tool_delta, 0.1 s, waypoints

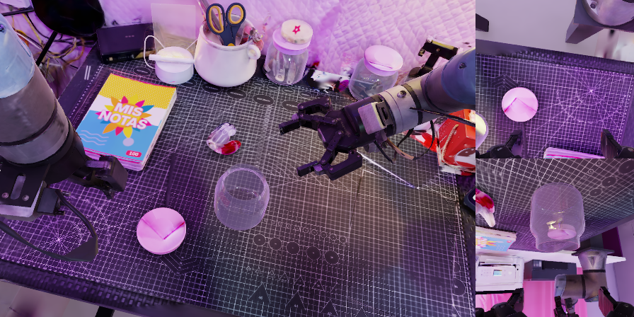R 134 542 396, -91 33 -26, 27 -1 -96, 87. L -186 514 289, 1 98 17, -100 0 8, 87. Camera 729, 7 82 57, 100 -9 0

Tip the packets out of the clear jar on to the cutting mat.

R494500495501500500501 L500499499500500500501
